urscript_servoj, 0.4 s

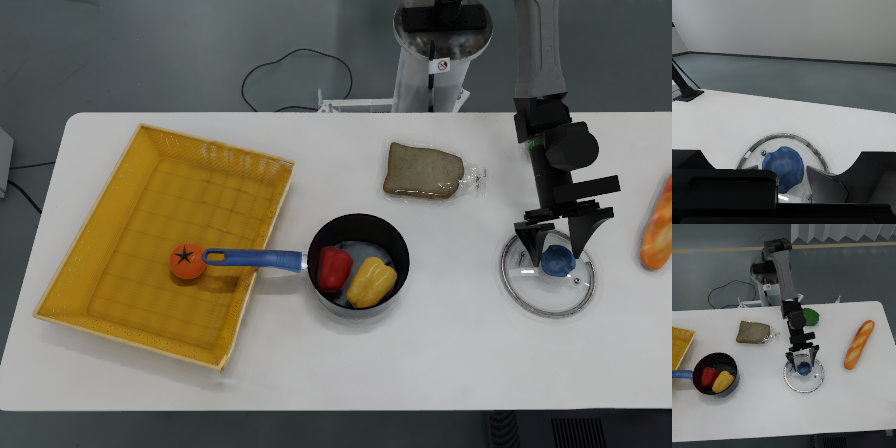R joints 8 135 95 17 0 0, 635 90 48, 91 13 -38, 14 -99 0, 73. Camera 904 -319 853, -40 3 -91, 6 100 0
servoj([0.1397, 2.3550, 1.6642, 0.2975, -0.0050, 0.0012])
rq_move(5)

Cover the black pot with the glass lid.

servoj([0.1414, 2.4608, 1.8220, 0.2286, -0.0005, -0.0050])
rq_move(0)
